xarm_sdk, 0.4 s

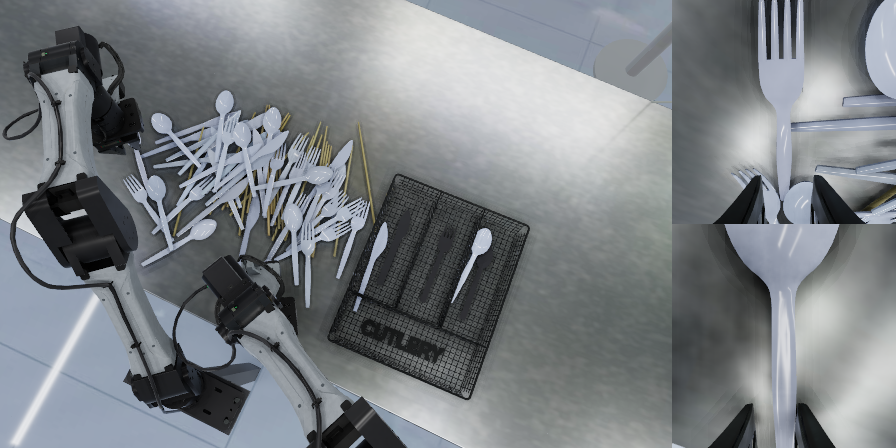R 162 144 13, 0 0 -100, 53 -85 0, 22. L 335 517 60, -8 -8 -99, 70 -71 0, 25. Camera 166 18 1002, 21 10 -97, 43 -90 0
right.set_servo_cartesian([162.4, 143.5, 13.0, -180.0, 0.0, 32.3])
right.set_gripper_position(190)
left.set_servo_cartesian([335.4, 516.9, 60.2, -179.8, 6.4, 44.4])
left.set_gripper_position(215)

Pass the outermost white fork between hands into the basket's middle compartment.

right.set_servo_cartesian([162.5, 144.4, 6.0, -180.0, 0.0, 32.3])
right.set_gripper_position(83)
left.set_servo_cartesian([335.3, 516.9, 60.2, -179.7, 6.4, 44.4])
left.set_gripper_position(209)
